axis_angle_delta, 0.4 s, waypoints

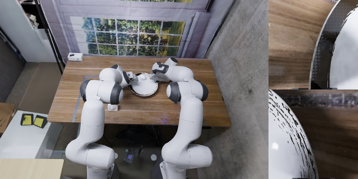R 680 -179 52, -6 36 -93, 14 -92 -37, 11. L 626 62 61, 7 -40 -91, 15 -90 41, 12. Camera -187 32 1217, 56 -1 -83, 0 -100 1

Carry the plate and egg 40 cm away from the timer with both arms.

right position: -1.4 -11.9 0.7; rotation: 0.76 0.25 0.60 1.4; gripper: 0.7
left position: -0.1 -12.7 0.1; rotation: 0.80 0.58 0.14 1.2; gripper: 0.8
